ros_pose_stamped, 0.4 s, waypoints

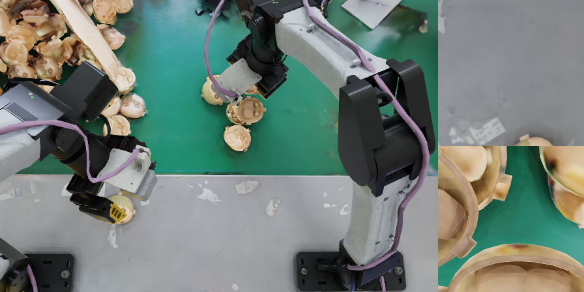R 370 -125 30, 4 8 -100, 72 69 8, 52. L 129 90 120, -33 -51 -79, -91 39 13, 75. Camera -7 -8 849, 28 -6 -96, -1 -100 6
right_pose: {position: {x: 0.3704, y: -0.1250, z: 0.0301}, orientation: {x: 0.389, y: 0.920, z: 0.046, w: 0.001}}
right_gripper: {position: 0.0517}
left_pose: {position: {x: 0.1290, y: 0.0904, z: 0.1198}, orientation: {x: 0.539, y: -0.779, z: 0.124, w: 0.296}}
left_gripper: {position: 0.0750}

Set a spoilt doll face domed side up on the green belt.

right_pose: {position: {x: 0.3753, y: -0.1242, z: 0.0421}, orientation: {x: 0.398, y: 0.915, z: 0.062, w: 0.005}}
right_gripper: {position: 0.0403}
left_pose: {position: {x: 0.1323, y: 0.0862, z: 0.1252}, orientation: {x: 0.535, y: -0.779, z: 0.136, w: 0.297}}
left_gripper: {position: 0.0764}
